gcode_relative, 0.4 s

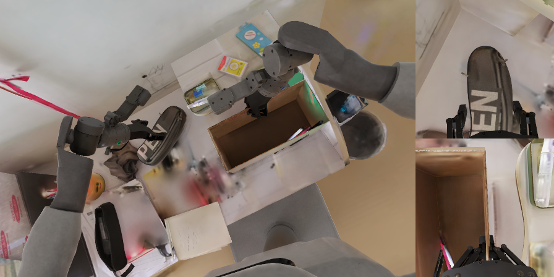R 399 -69 171, 5 38 -92, 99 8 8, 3. L 482 223 118, 21 -30 -93, -78 -62 3, 71. Camera 156 -52 883, 29 15 -95, -32 -92 -24

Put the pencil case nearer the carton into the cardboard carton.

T1 G91 G1 X19.1 Y33.0 Z-10.8 A-1.1 B7.1 C-0.2 S0.0
T2 G91 G1 X-1.7 Y-2.4 Z-52.7 A0.0 B0.0 C0.6 S71.8
